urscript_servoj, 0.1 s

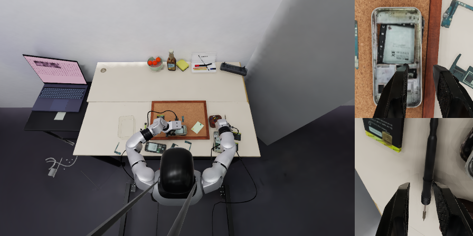R joints -78 -48 83 51 -90 -59 25, 358 -328 23, 24 -51 -83, -1 85 -53, 25. L joints -74 41 -62 5 -29 51 -54, 306 27 65, 2 -46 -89, -100 -8 2, 26. Camera -46 -2 1002, 44 1 -90, 1 -100 -1
servoj([-1.3608, -0.8359, 1.4439, 0.8937, -1.5630, -1.0273, 0.4308]) # right
rq_move(176) # right
servoj([-1.2913, 0.7129, -1.0764, 0.0928, -0.5071, 0.8878, -0.9447]) # left
rq_move(173) # left

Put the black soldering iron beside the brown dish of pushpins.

servoj([-1.3815, -0.8637, 1.4334, 0.8592, -1.5514, -1.0623, 0.4477]) # right
rq_move(172) # right
rq_move(172) # left
